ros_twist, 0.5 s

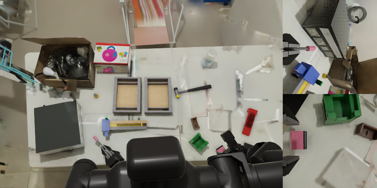R 133 -404 62, 23 13 -96, 51 -86 0, 63. L 164 234 85, 70 64 -32, 68 -74 3, 7. Camera 36 23 1308, 33 0 -94, -3 -100 -1

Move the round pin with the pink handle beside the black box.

right_twist: {linear: {x: 0.000, y: 0.000, z: 0.000}, angular: {x: 0.00, y: 0.00, z: 0.00}}
right_gripper: {position: 0.064}
left_twist: {linear: {x: -0.023, y: 0.008, z: -0.036}, angular: {x: -0.03, y: 0.08, z: 0.08}}
left_gripper: {position: 0.000}
